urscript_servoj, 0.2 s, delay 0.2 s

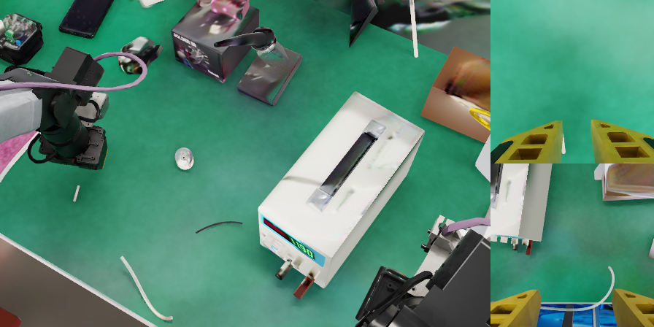R joints -12 77 98 -82 -6 -11, 283 -277 312, 49 0 -87, 0 -100 0, 52. L joints 6 103 68 -46 -2 -12, 349 276 53, 15 6 -99, 33 -95 -1, 20. Camera 45 -201 947, 42 23 -88, 49 -87 0
servoj([-0.2179, 1.3505, 1.7092, -1.4238, -0.0992, -0.1900]) # right
rq_move(114) # right
servoj([0.1068, 1.8003, 1.1942, -0.8088, -0.0423, -0.2169]) # left
rq_move(201) # left

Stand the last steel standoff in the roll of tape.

rq_move(115) # right
servoj([0.1612, 1.8958, 1.2053, -0.9245, 0.0029, -0.2268]) # left
rq_move(200) # left
